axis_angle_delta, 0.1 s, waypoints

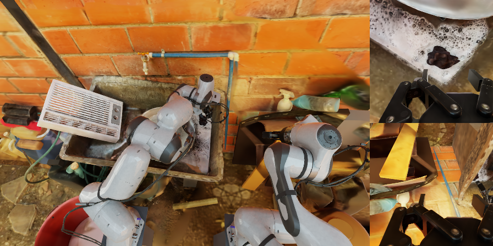R 349 -363 406, 48 0 -87, 1 100 1, 89. L 658 -70 100, 6 -6 -100, 82 58 2, 79. Camera -109 21 1187, 53 2 -85, 7 -100 2

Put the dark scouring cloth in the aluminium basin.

left position: 0.0 0.1 -0.6; rotation: -0.05 0.15 0.99 10.8; gripper: 7.8
